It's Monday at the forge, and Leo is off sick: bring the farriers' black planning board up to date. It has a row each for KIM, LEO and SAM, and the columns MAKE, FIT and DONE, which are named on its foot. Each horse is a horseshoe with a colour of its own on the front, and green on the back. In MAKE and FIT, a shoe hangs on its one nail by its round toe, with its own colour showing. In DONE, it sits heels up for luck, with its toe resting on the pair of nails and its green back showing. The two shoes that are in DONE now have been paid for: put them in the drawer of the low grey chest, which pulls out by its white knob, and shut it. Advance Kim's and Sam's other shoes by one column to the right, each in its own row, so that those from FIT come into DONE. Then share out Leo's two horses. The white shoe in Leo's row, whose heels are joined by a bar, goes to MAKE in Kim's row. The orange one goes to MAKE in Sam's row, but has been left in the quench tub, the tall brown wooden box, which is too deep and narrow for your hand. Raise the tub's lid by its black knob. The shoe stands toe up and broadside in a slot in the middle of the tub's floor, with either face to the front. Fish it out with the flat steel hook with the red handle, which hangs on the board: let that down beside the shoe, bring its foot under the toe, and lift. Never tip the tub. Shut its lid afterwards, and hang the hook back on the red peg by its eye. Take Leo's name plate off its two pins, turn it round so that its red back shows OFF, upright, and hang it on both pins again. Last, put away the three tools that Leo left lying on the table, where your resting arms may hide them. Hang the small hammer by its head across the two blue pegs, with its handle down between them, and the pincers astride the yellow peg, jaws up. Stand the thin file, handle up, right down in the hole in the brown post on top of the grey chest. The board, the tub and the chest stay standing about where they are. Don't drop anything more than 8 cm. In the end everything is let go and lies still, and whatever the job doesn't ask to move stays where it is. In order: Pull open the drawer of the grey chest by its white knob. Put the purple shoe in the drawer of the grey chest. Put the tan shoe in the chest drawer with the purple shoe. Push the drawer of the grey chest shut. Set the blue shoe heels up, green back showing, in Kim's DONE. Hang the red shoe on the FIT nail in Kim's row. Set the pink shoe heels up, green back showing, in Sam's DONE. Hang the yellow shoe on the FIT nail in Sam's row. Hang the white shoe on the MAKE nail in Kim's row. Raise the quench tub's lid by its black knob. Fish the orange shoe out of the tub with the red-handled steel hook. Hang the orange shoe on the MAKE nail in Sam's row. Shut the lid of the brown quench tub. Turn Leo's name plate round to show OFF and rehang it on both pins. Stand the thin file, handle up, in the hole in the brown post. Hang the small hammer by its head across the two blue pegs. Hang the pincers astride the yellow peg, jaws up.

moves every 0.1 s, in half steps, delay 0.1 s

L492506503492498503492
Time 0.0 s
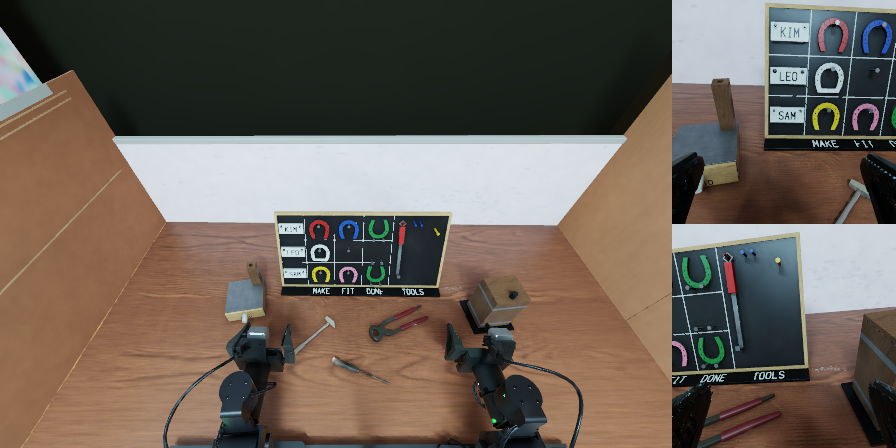C546 R575669326497509600600509502094 L454670328505511599600498495094

L483510506484494504492
L461520515465488507476
L445512522455486512479
L425516533444486512465
L417528542438488509474
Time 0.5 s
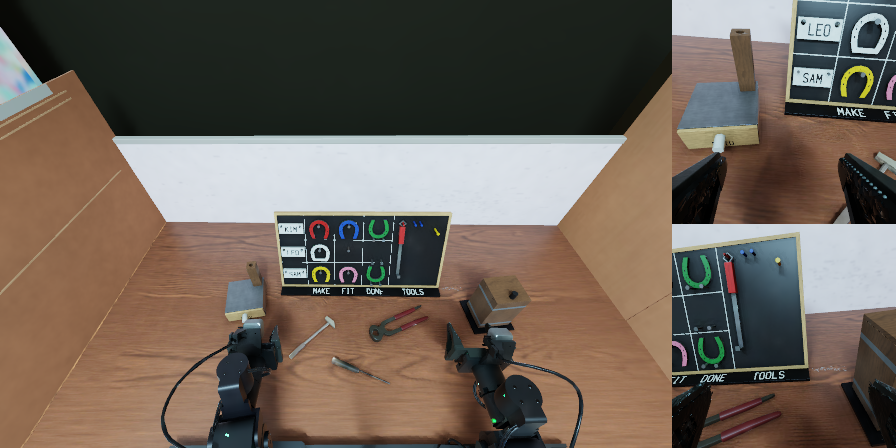C546 R575669326497509600600509502094 L445680330495538592600498506059

L408548545438494503488
L404558546442496499500
L424556549460502498500
L447550554479506499500
L469526554497508503500
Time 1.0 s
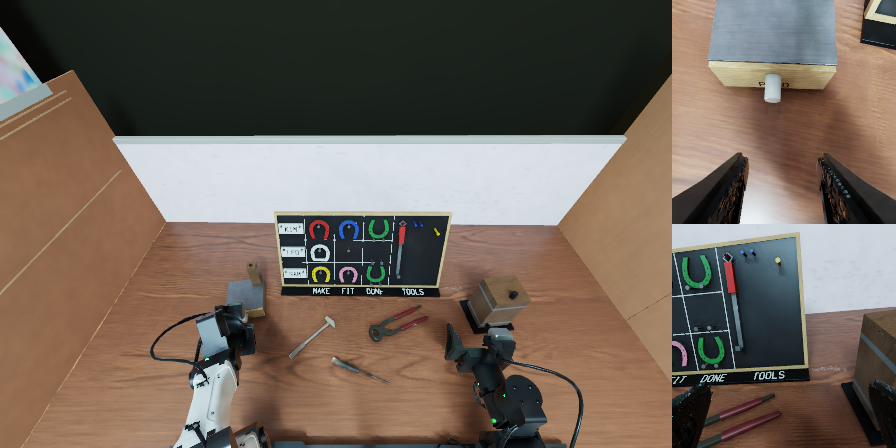C546 R575669326497509600600509502094 L428698335490578562599499517040

L481510551506508503500
L486490540509506503500
L490480533509506503500
L492474528510506504500
L492472528510506504500
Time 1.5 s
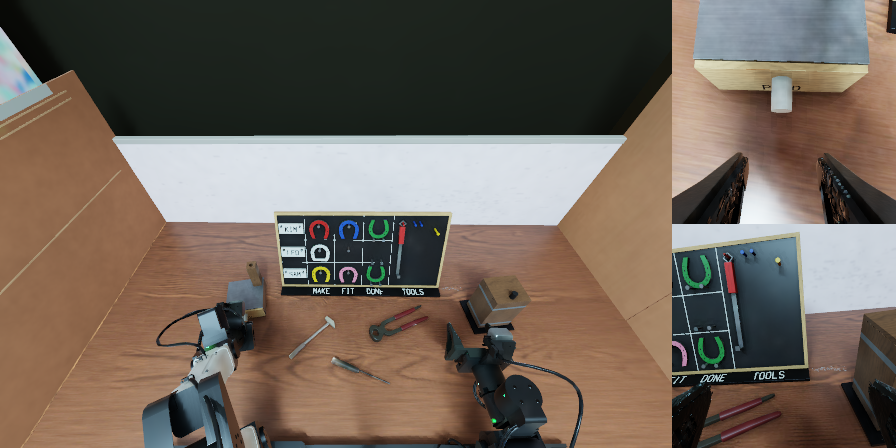C546 R575669326497509600600509502094 L426705339492580559599499516040

L493474527510506504500
L493474527510504504500
L493474527510504504500
L493474527510504504500
L492474526510504504500
L493474524509504503500
L493476524509506503500
L495474526509506503500
L493474524509504503500
L493474524510504504500
L493476524509504503500
L493476524509504503500
L493476524509504503500
L493476524509504503500
L493476524509504503500
L493476524509504503500
L495480520507504504500
L497486514506504503500
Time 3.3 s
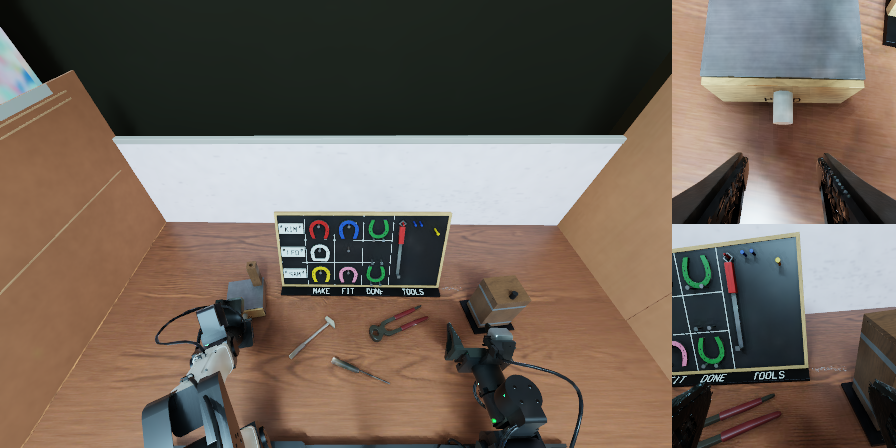C546 R575669326497509600600509502094 L425702341491579561599499515040

L499494507
L500496506
L499496504
L499496504
L499496504
L497504511
L496512521
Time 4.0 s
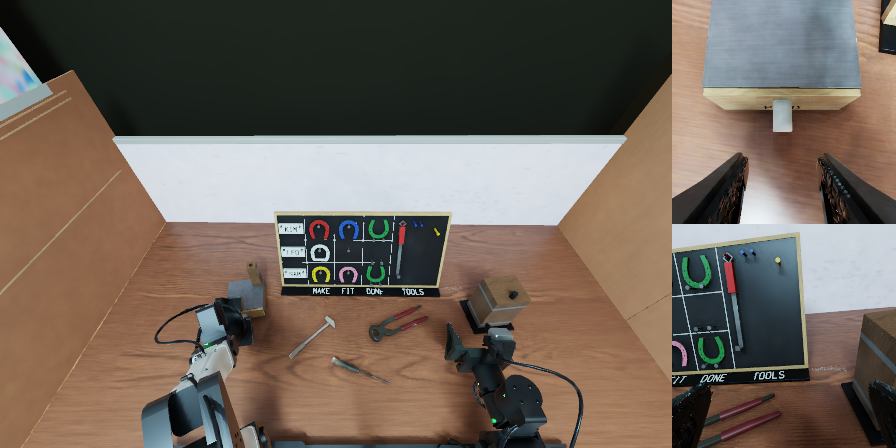C546 R575669326497509600600509502094 L425702342491578563599500514040

L496524530500498500500
L496528535
L499526530
L499522524
L497516520
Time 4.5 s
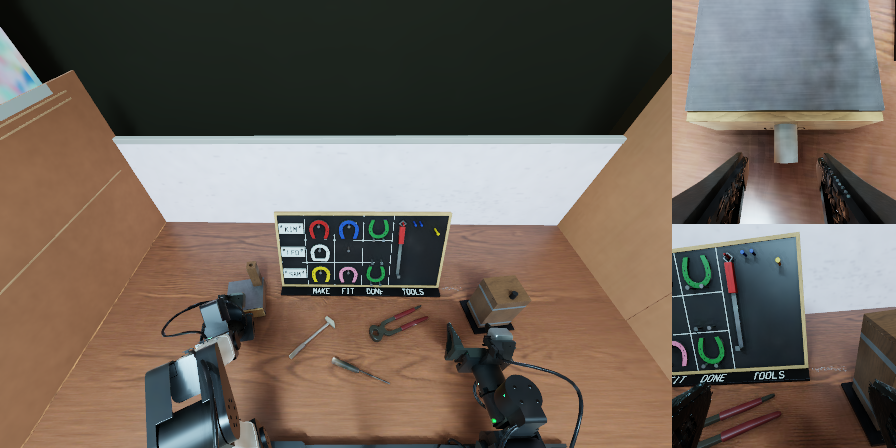C546 R575669326497509600600509502094 L424707348492577563599499514040

L496514518
L497510511
L499504507
L500500503500496503495
L500498503500496503495
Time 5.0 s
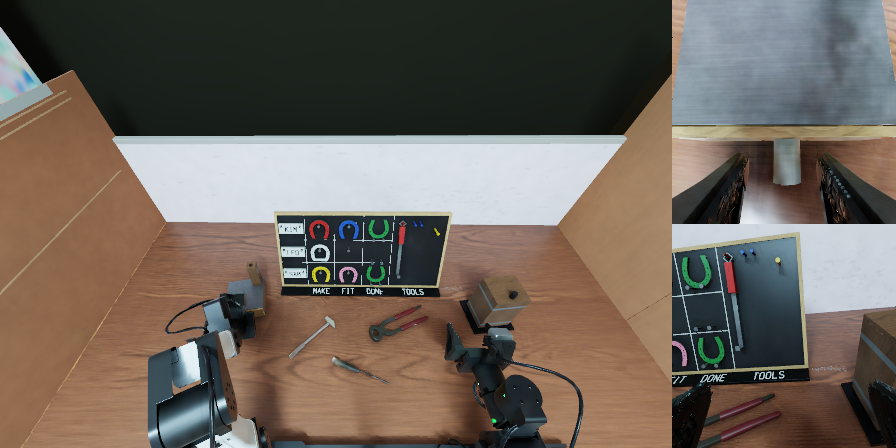C546 R575669326497509600600509502094 L423709350492577563599499514039

L500500503499496501490
L500500503500496500490
L500500503500496500490
L500500503499496501490
L500500503499496501490
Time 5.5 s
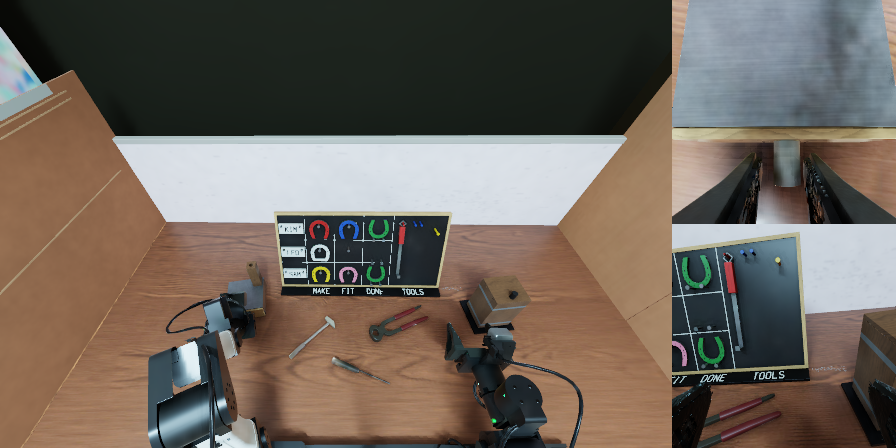C546 R575669326497509600600509502094 L423709350491577563599499514022

L500500503499496501490
L496500501500496500492
L496500501500496500492
L497500500499496501495
L499500501499496501495
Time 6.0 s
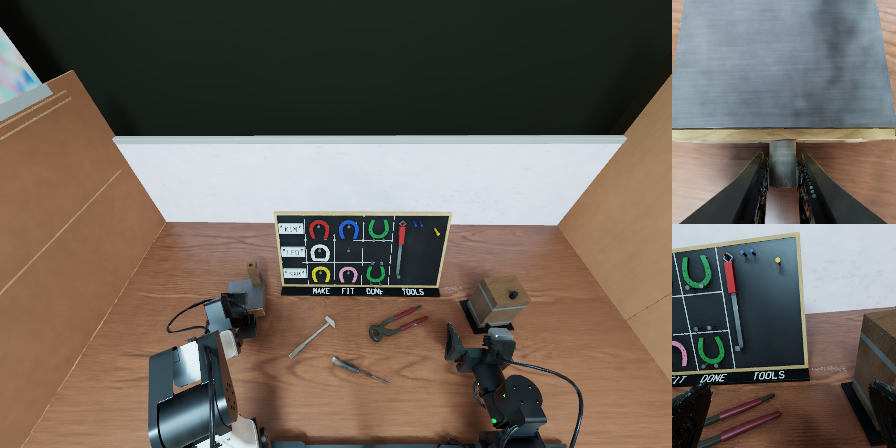C546 R575669326497509600600509502094 L424709350492577563599499514015

L498500487499496501505
L500500472
L504500450
L511502432
L512502425
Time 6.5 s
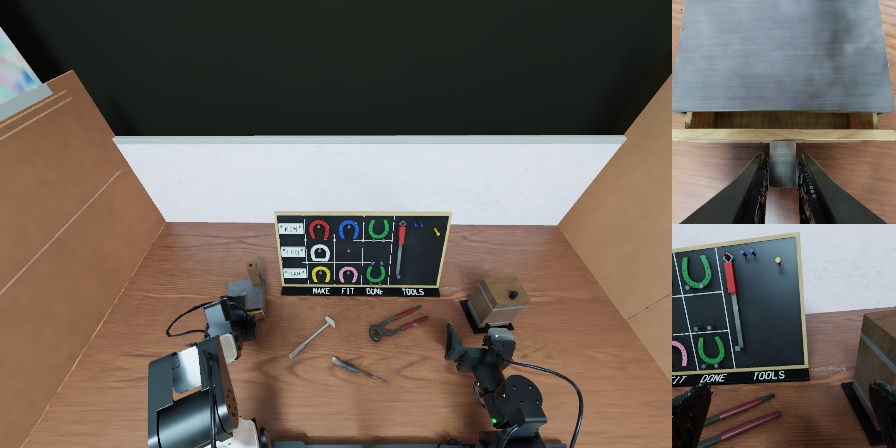C546 R575669326497509600600509502094 L424709347491577563599500515015

L511502424
L512500425
L512500425
L511502438
L508502449
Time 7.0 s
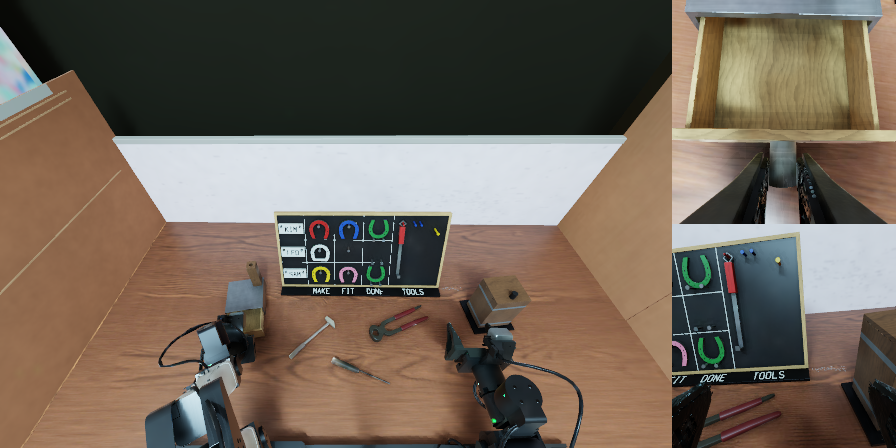C546 R575669326497509600600509502094 L426709333490578562599500515015

L505502469
L504502482
L503502489
L504502490
L504502490
L504502490
L504502490
L504502490
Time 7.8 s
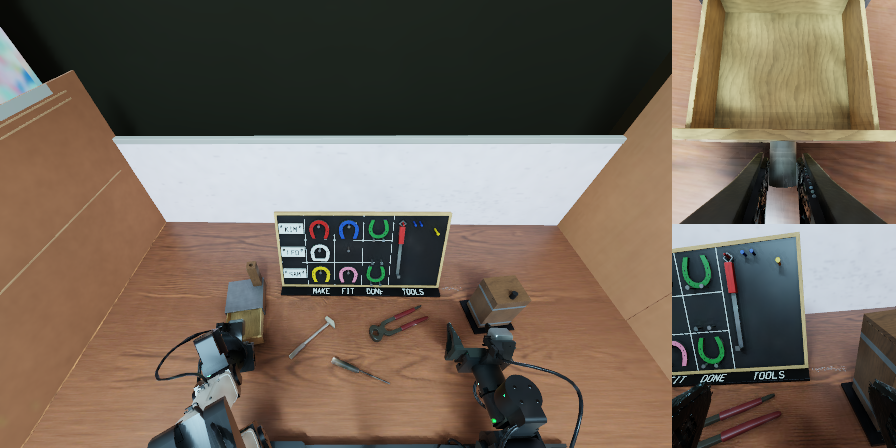C546 R575669326497509600600509502094 L427709328491578562599500515015

L501500493
L501500496
hold
hold
hold
L501500499500500500517
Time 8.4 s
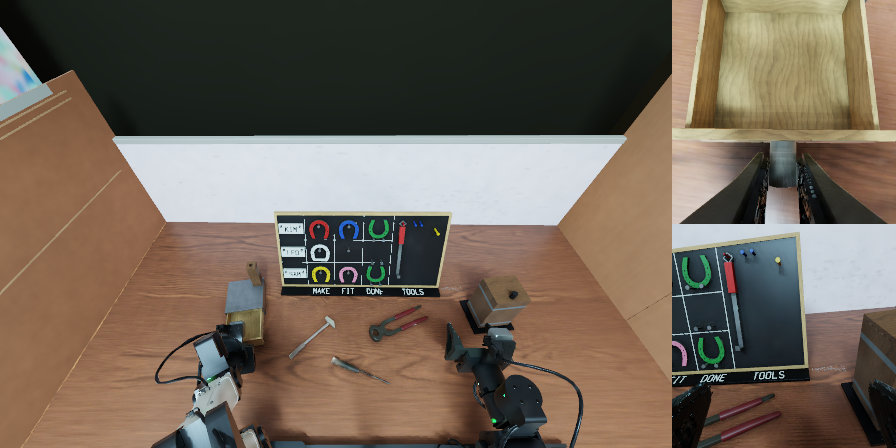C546 R575669326497509600600509502094 L427709328490578562599500515015

L501500499500500500517
L501502499500500500510
L501508496
L501508496
L501508496
L501492493
L501476490
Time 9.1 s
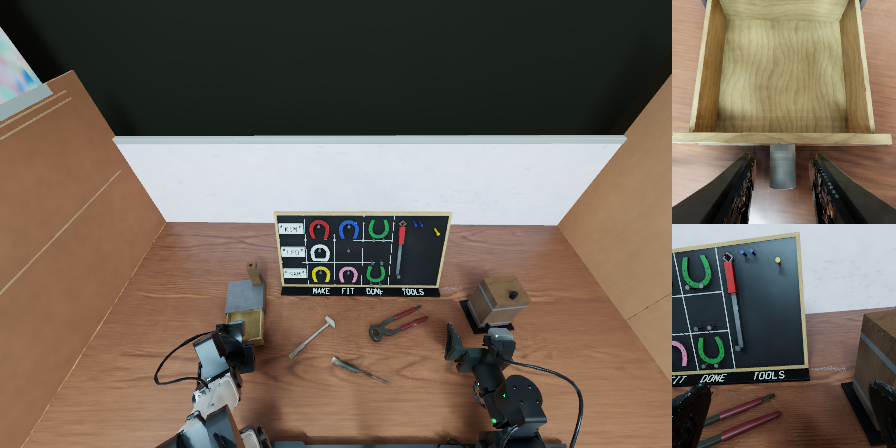C546 R575669326497509600600509502094 L427708328490577563599500515031

L501434490
L494396497
L492368543510504513500
L496366578513508518500
L517392606510510521500
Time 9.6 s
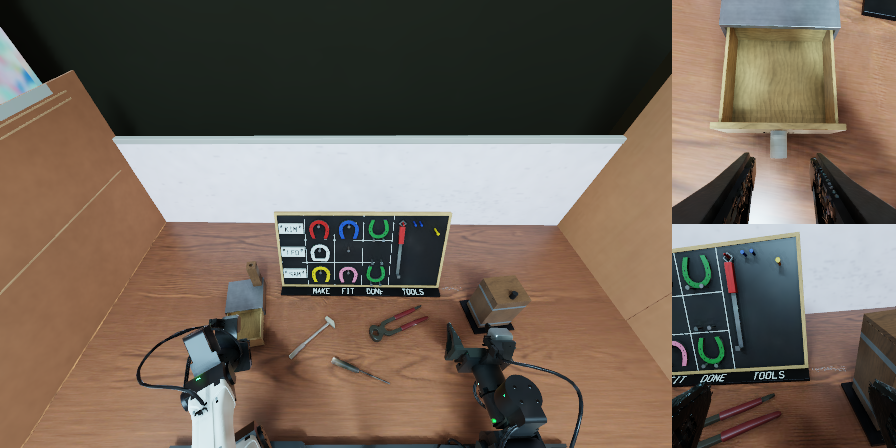C546 R575669326497509600600509502094 L428696325491578562599499515031

L528418617507506521500
L539436620507500518500
L546436621511496517500
L559436617516494515500
L569438612519492513500
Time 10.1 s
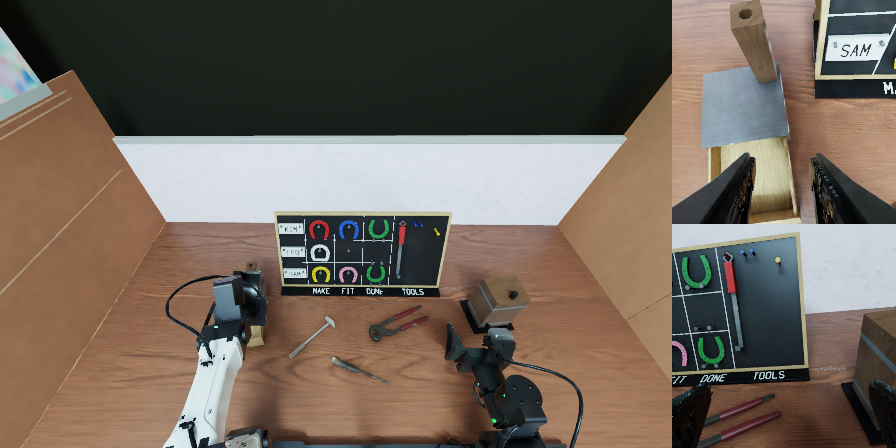C546 R575669326497509600600509502094 L440677351492571570599512500031

L580444604518492510500
L589446598520492508500
L600450587521492504500
L608452581523492503500
L617456570523492500500
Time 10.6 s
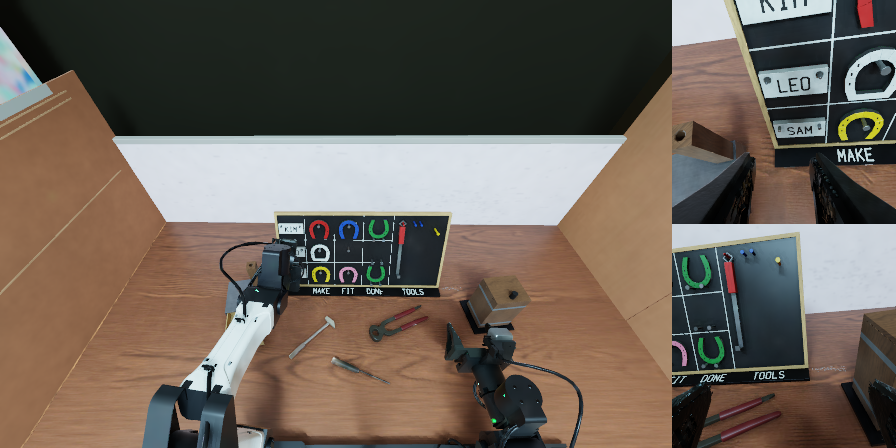C546 R575669326497509600600509502094 L461666371493560580598517496031

L621458563521492498500
L625462550521492496500
L629462543523492494500
L636468530523492491500
L639470521521492490500
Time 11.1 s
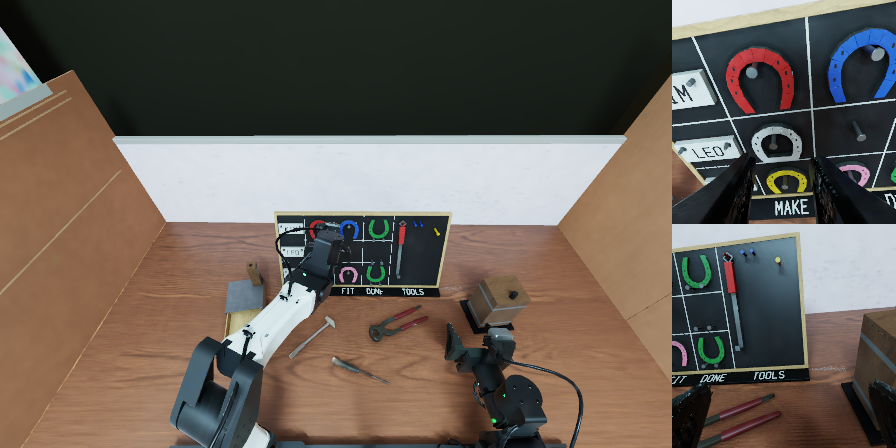C546 R575669326497509600600509502094 L490658381498549587598516493031

L634476511520492489500
L632478506521492487500
L605492519517492489500
L578504535513492490500
L541514543508490494500
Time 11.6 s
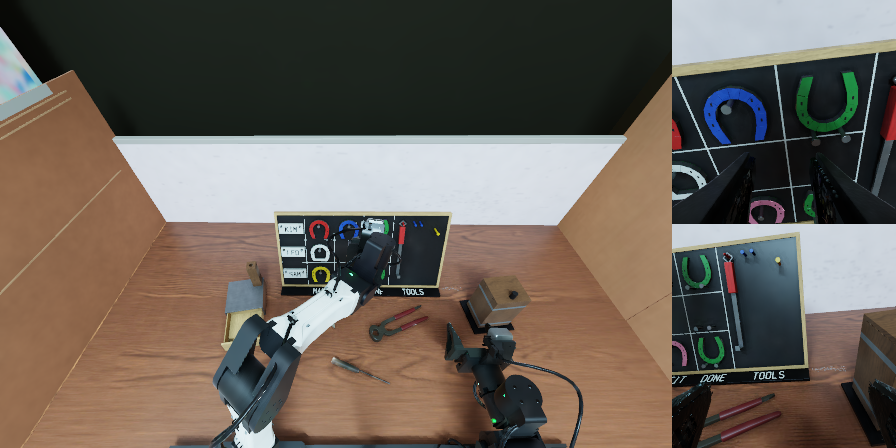C546 R575669326497509600600509502094 L517654383505538592599511490031

L520516542506490497500
L510512530501492499500
L506504520501492499500
L500502514501492499500
L499506513501492499500
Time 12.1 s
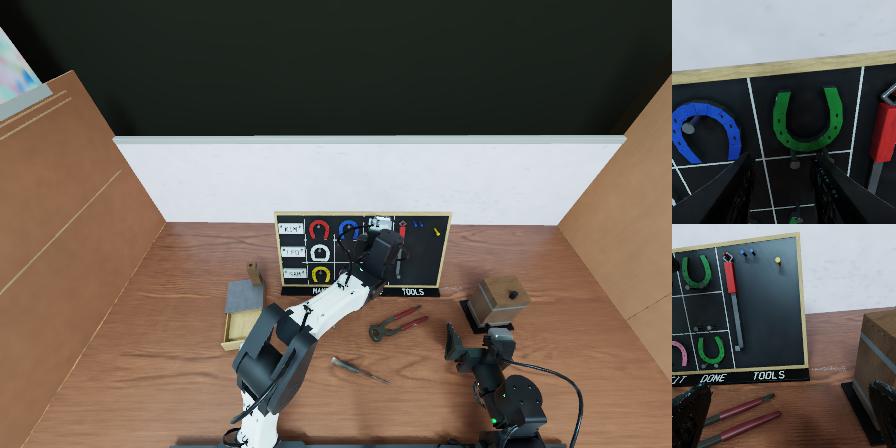C546 R575669326497509600600509502094 L522655388506535593599509491031

L499510510500492500500
L499510510500492500500
L497510511500492500500
L497510511500492500500
L497510511500492500500
L497510511500492500500
L497510511500492500500
L497510509500492500500
L497506506500494500500
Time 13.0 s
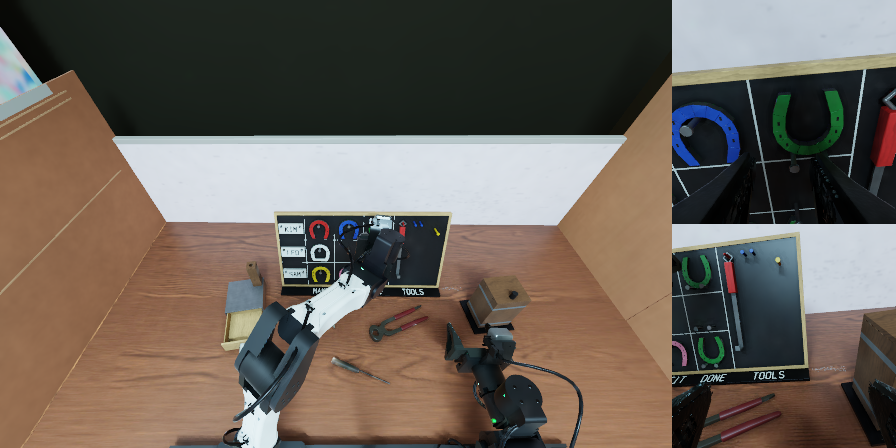C546 R575669326497509600600509502094 L523656389504535594599509492031

hold
hold
hold
hold
hold
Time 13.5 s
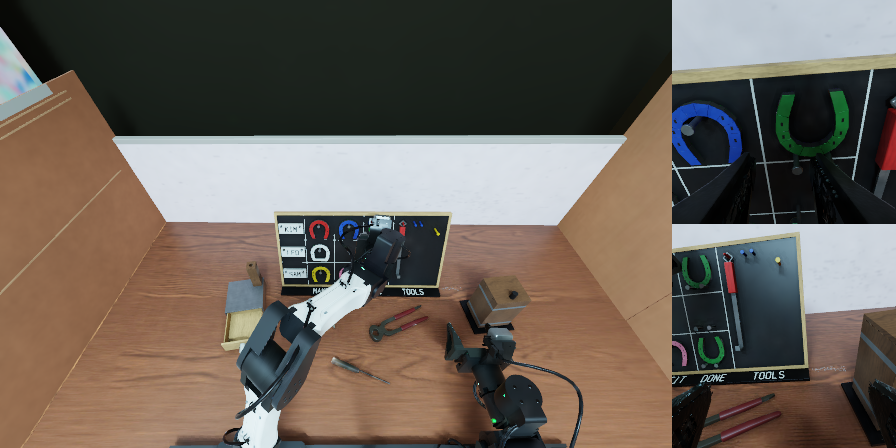C546 R575669326497509600600509502094 L522656389503535594599508494031

hold
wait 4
L502504510
L502506521
L502512535
L498514545
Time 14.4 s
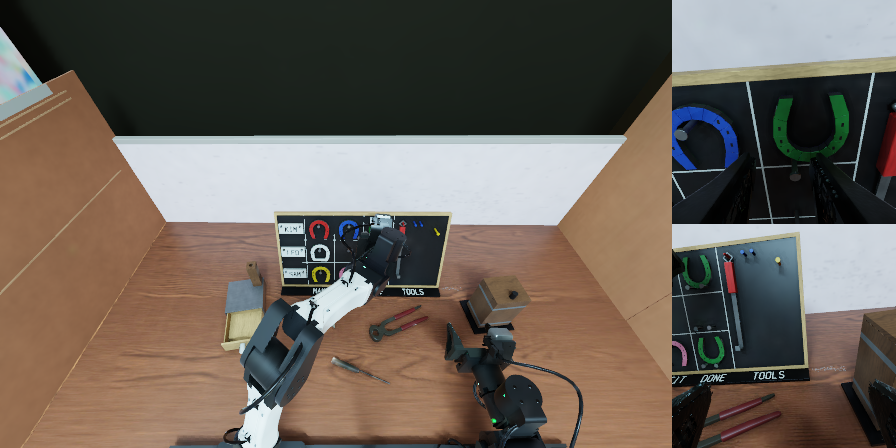C546 R575669326497509600600509502094 L523657391502535594600508495031

L499512541
L502510533
L506506525500506500500
L507506521501506501500
L506504514501506501500
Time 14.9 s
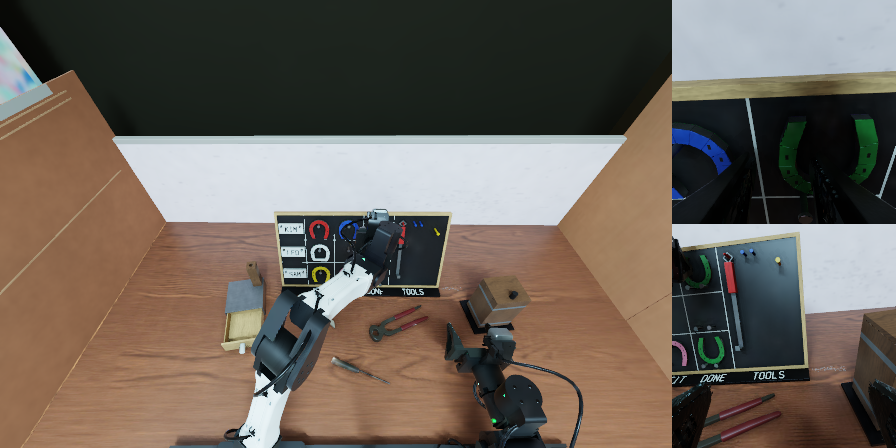C546 R575669326497509600600509502094 L522659399499535594600508498031

L504502510501506501500
L506498506501506501500
L506494506501506501500
L506496506501506501500
L504498504501506501500
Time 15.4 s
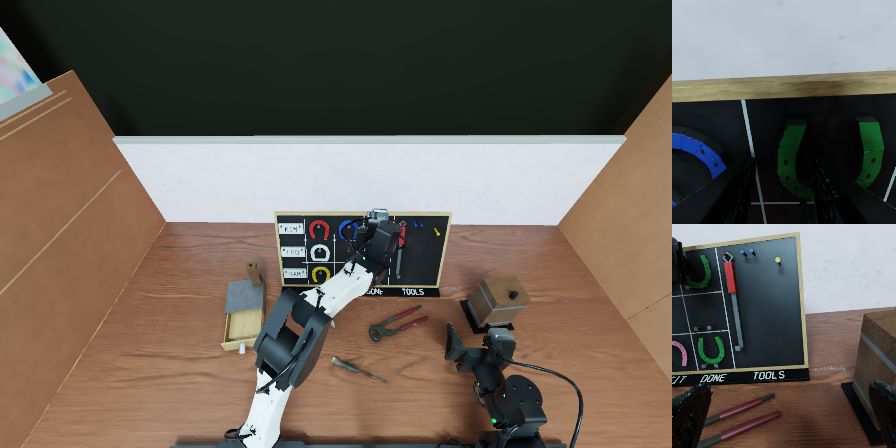C546 R575669326497509600600509502094 L522660400499535594600508498031

L504500504501506501500
L504500504501506501500
L503502503500506503500
L503502503499506501500
L503502503499506501500
L503502503500506503500
L503500503500506503500
L503502503500506503500
L503502503
L503502503
L503502503
L503502503
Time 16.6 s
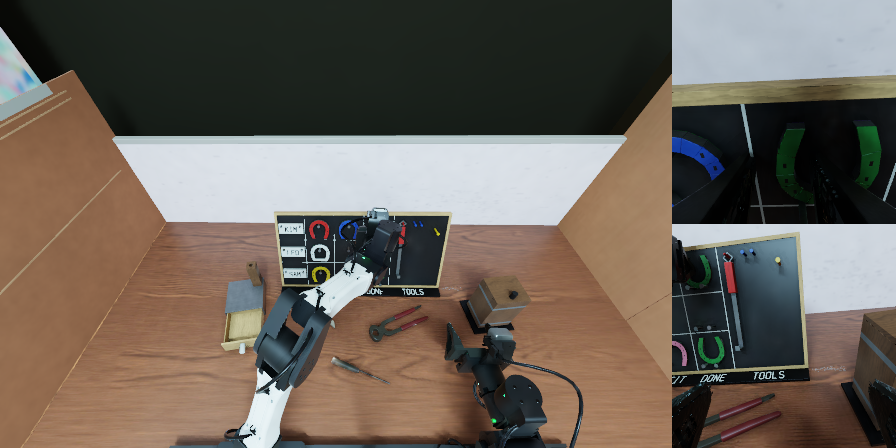C546 R575669326497509600600509502094 L522659400500534594600507498031

hold
L503504500
L501504499
L500504500
L499504499
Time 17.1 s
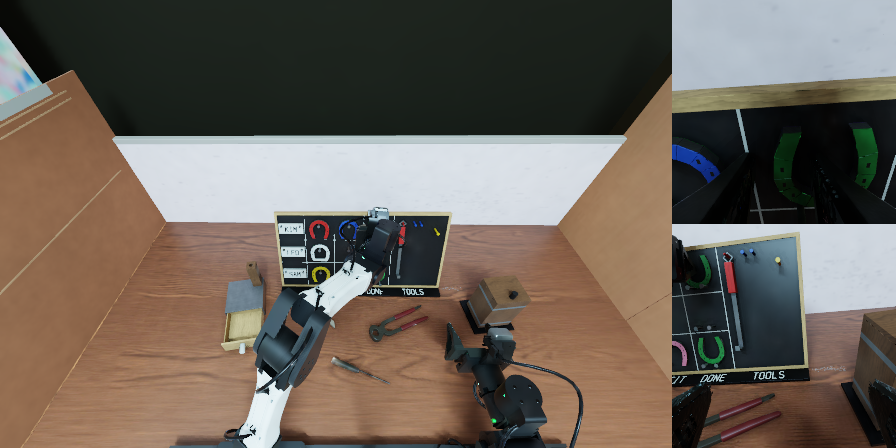C546 R575669326497509600600509502094 L523659400502534594600508495031

L499504499
L499504499
L499504499499500499468
L499504499499500499468
L499504499499498499490
L499504499500498500490
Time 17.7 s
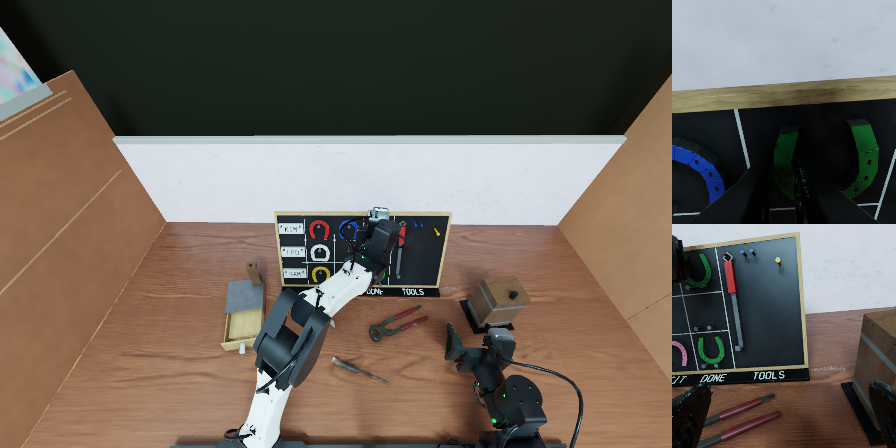C546 R575669326497509600600509502094 L523659400502534594599508494011

L499504499500498500490
L500474489503498497490
L503444480506496494490
L501432473504496493490
L501420465506496491490
L488418455507496493490
L481420448506496494490
L446454455496496504490
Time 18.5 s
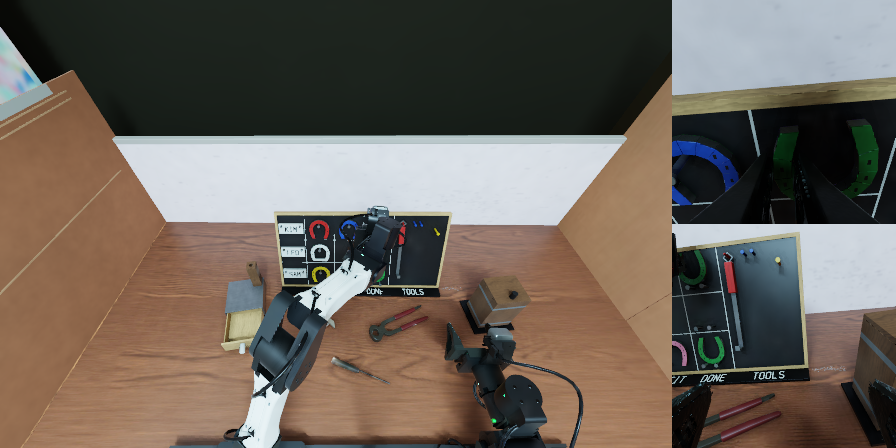C546 R575669326497509600600509502094 L521656398501537593599510495011

L415496467486494511490
L384526473476492516490
L356538476472490520490
L350530465472490517490
L350518456473488516490
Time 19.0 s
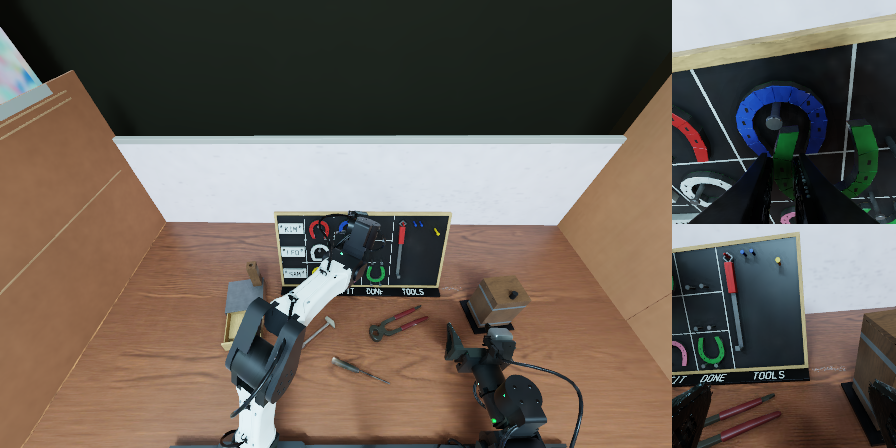C546 R575669326497509600600509502094 L502663392493552585598520495011

L352516448473490513490
L366522439470494510490
L373532429466494509490
L376534426463494506490
L380534422462494502490
